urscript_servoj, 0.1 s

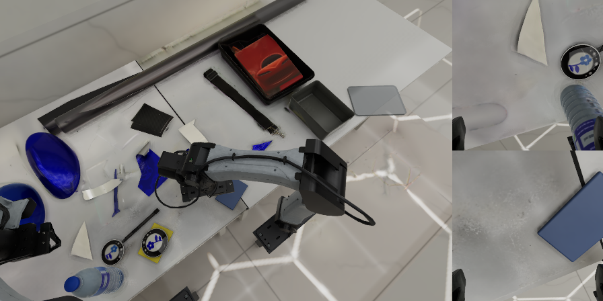R joints 38 87 64 -67 4 63, 208 -82 96, 4 -5 -100, -43 -90 3, 97. L joints 18 105 107 -93 0 41, 312 335 195, -1 0 -100, -38 -92 0, 91. Camera 9 0 810, 35 -26 -90, -60 -80 0
servoj([0.6612, 1.5140, 1.1184, -1.1712, 0.0658, 1.1044]) # right
rq_move(4) # right
servoj([0.3219, 1.8346, 1.8691, -1.6162, -0.0055, 0.7147]) # left
rq_move(18) # left

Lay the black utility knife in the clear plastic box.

servoj([0.7168, 1.6227, 1.2311, -1.1175, -0.0020, 0.7155]) # right
rq_move(114) # right
rq_move(21) # left
